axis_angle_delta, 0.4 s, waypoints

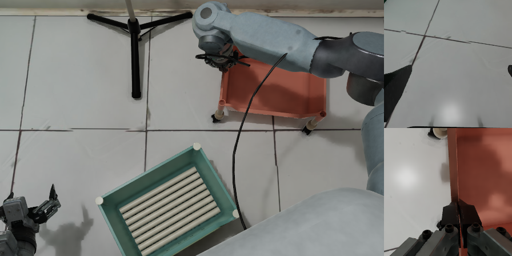R 517 -273 150, -2 -19 -98, -54 -83 17, 3. L 416 339 221, 78 -19 -60, -25 -97 -1, 101. Camera 116 35 1197, 26 -13 -96, -44 -90 0

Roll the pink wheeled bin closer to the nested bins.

right position: -3.2 4.4 0.3; rotation: 0.00 -0.04 1.00 10.8; gripper: 0.0
